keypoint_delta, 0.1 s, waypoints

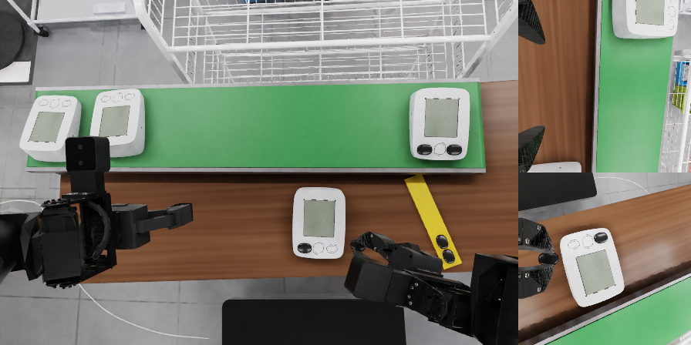R 82 793 16, -41 86 32, 31 -20 93, 15. L -248 727 87, 17 94 31, 98 -17 -3, 98. Camera 905, -12 98 19, 99 12 0

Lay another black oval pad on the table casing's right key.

R460510499499500485481500479 L500500500504499500496501500
